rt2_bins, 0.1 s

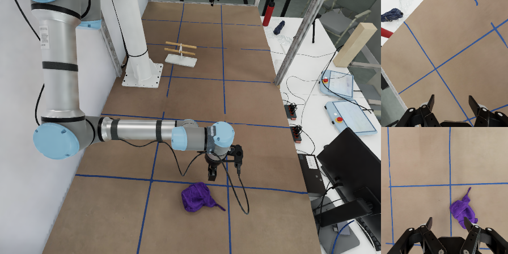R 489 -785 194, -2 7 -100, -3 -100 -7, 87. L 511 718 214, 1 16 -99, -57 -81 -13, 87. Camera 415 -1135 1004, -3 57 -82, 100 7 1

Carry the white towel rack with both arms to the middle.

0 128 128 128 128 128 128 2 119 103 121 132 133 97 1
